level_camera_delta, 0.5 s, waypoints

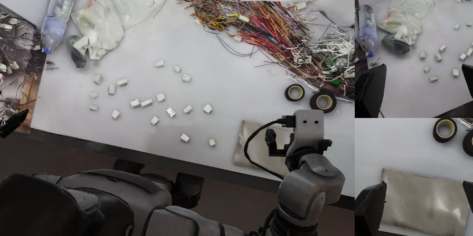R 166 580 -5, -2 89 46, 100 4 -2, 80. L -458 466 59, 41 58 70, 86 0 -50, 80. Camera 713, -16 99 5, 99 16 0

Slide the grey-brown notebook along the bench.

R526605530467522500500
